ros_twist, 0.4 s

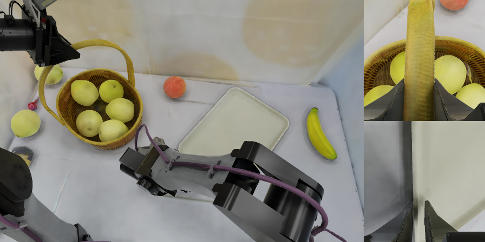R 217 -44 14, 48 -38 -79, 63 -47 62, 9. L 411 255 277, 53 -68 -51, -79 -62 2, 19. Camera 5 1 700, 48 2 -88, 2 -100 -1

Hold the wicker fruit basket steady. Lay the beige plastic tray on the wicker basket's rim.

right_twist: {linear: {x: 0.002, y: -0.001, z: 0.002}, angular: {x: 0.00, y: -0.01, z: -0.01}}
right_gripper: {position: 0.000}
left_twist: {linear: {x: 0.000, y: -0.001, z: 0.000}, angular: {x: 0.00, y: 0.00, z: 0.00}}
left_gripper: {position: 0.005}
